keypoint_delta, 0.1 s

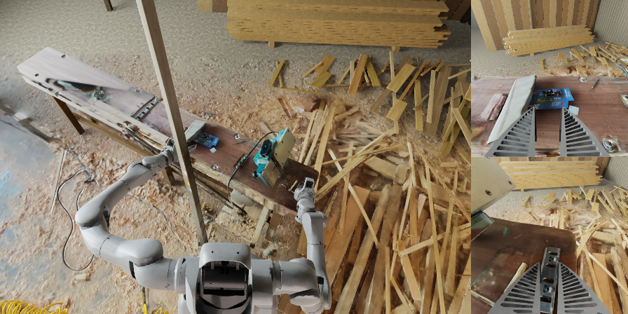R 394 1324 705, 24 64 72, 96 -4 -29, 28. L -220 1227 891, 41 53 75, 88 0 -48, 41. Camera 1346, 1 83 55, 100 -2 0

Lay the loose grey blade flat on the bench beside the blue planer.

R501499500485500505515499496 L500500500504500498496500502
